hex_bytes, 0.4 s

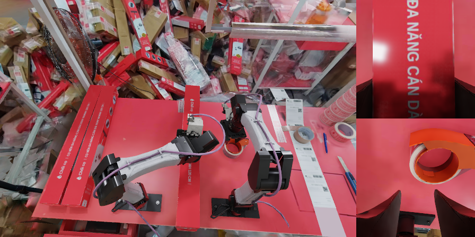R 265 791 393, -2 99 13, 99 0 16, 47. L 63 754 360, 4 67 74, 100 3 -8, 79. Camera 913, 1 83 55, 100 -1 0

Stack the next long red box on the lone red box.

80080080080080080077A7F28048077FF7FD7EE3FC
